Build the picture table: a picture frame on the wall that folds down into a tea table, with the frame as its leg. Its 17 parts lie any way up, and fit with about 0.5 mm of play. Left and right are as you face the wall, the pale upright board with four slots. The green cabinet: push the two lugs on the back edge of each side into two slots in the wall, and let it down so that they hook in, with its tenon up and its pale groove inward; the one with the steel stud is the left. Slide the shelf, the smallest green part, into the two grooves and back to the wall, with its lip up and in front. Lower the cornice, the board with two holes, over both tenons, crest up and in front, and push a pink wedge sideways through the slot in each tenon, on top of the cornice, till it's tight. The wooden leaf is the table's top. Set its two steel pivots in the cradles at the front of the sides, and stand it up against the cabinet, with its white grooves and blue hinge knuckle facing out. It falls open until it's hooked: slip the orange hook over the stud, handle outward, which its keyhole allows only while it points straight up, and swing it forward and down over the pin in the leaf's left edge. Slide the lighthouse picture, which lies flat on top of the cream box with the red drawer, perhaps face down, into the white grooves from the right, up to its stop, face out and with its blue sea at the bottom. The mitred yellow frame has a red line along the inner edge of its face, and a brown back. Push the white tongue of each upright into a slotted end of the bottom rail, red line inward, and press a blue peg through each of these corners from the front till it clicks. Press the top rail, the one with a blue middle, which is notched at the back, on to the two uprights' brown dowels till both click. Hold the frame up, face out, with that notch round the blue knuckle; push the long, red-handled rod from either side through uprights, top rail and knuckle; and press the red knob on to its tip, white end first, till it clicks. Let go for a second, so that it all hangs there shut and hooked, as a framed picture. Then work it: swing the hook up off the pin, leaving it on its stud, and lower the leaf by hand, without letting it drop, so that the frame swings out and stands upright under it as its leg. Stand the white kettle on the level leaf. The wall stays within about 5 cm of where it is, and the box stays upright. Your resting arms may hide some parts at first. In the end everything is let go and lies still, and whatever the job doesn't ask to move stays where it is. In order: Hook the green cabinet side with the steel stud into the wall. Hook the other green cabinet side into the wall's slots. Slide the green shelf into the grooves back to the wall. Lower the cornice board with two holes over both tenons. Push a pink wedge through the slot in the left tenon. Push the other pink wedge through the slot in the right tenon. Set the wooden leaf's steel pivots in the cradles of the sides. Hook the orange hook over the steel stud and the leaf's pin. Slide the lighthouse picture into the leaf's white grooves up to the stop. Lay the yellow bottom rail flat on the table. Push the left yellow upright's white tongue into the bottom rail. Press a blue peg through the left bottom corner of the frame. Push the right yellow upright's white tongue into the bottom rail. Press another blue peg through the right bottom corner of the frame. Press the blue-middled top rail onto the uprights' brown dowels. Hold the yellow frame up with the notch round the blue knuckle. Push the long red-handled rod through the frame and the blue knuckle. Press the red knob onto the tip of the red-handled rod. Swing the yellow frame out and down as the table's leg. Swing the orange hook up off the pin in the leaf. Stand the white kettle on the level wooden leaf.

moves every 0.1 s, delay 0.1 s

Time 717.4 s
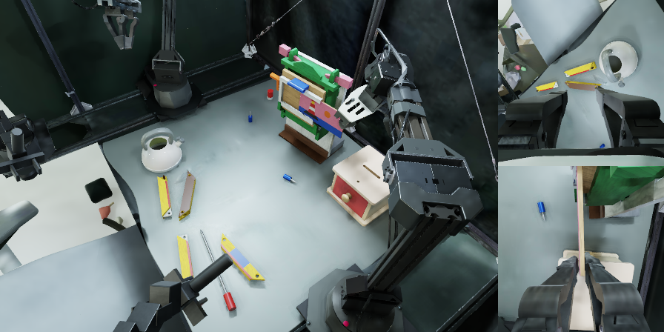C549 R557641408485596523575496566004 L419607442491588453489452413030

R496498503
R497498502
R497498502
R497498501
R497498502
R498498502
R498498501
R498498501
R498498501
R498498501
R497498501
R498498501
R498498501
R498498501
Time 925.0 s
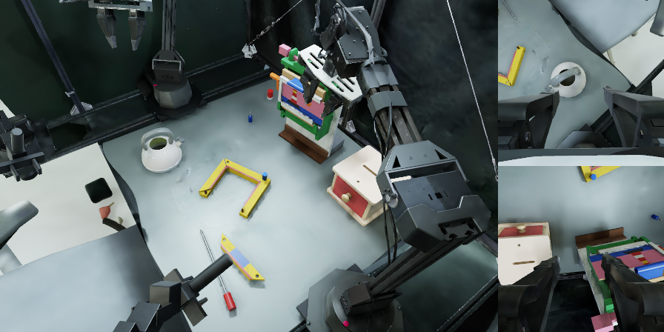C549 R538615393497597525444477580041 L418608444491588453598499481048

R527500490501509501500
R528500487501509500500
R533498484503511500500
R526501490501509500500
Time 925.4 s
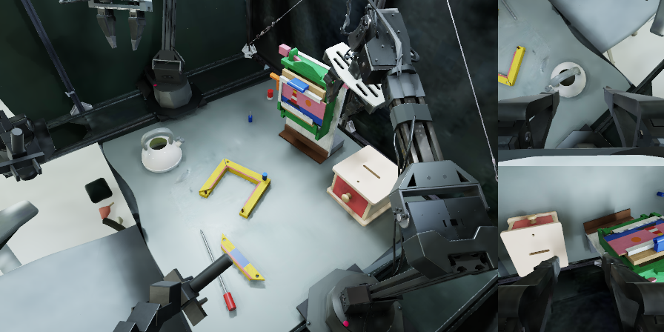C549 R548612388499595531454472584041 L418608444491588453598499481048

R525503488501509500500
R526503484501510500500
R531501480502512500500
R524504487501509500500
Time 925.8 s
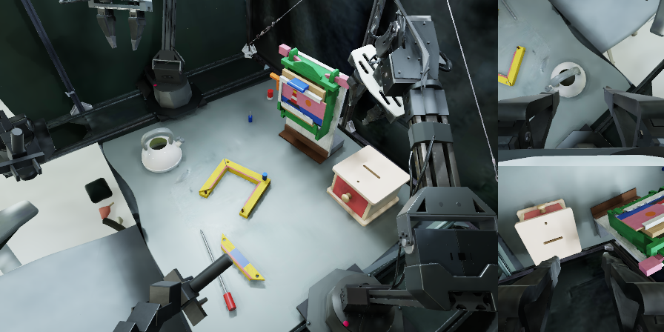C549 R558609381503593536464467587041 L418608444491588453598499481048

R522505485501509500500
R523507481501511500500
R525505478502512500500
R521507484501510501500
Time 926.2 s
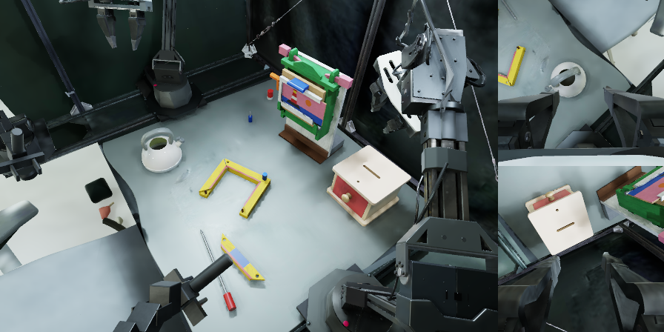C549 R566607373509591541475462589041 L418608444491588453598499481048

R516508488500508501500
R513509490499507501500
R511510491499506500500
R510510494499505500500
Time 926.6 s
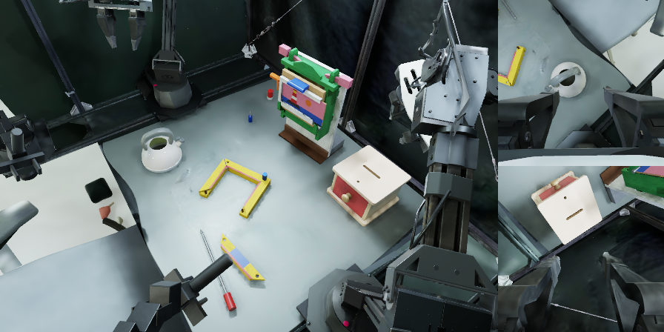C549 R570607366513589544483458589041 L418608444491588453598499481048

R508510496498504501500
R509510498498504501500
R508510500497504501500
R507510500497503501500
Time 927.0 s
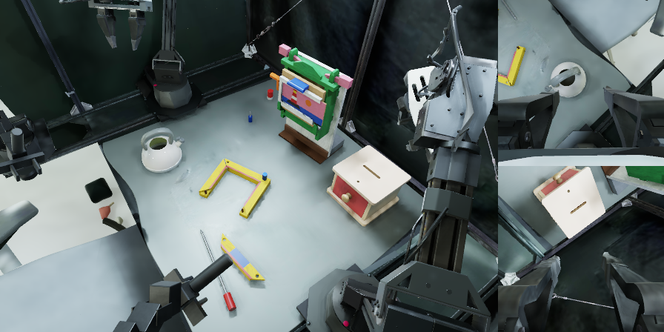C549 R572606363517587546487456589041 L418608444491588453598499481048

R506510500497503502500
R507510500497503502500
R505511503497502502500
R504511505496500501500
